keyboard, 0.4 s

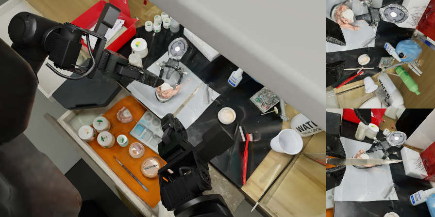R 28 627 192, -5 64 76, 68 58 -45, 15. L -13 584 293, 81 59 -3, 43 -63 -65, 31. Camera 761, 0 94 34, 100 0 0

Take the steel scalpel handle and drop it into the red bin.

R> a31 r6 w31 i7 q3 j6 x15 L> d16 f6 k1 x1
